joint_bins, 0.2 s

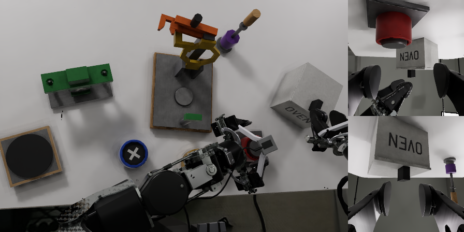R joints -29 41 9 114 40 -5 -32, 261 -296 136, 81 -3 -59, 3 100 0, 44. L joints -13 -13 67 98 -15 -5 29, 201 -140 99, 34 -81 -48, 93 38 1, 79. Camera 145 200 707, 17 -25 -95, -2 -97 25

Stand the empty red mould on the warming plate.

128 128 128 128 128 128 128 138 132 132 131 114 134 128 110 242
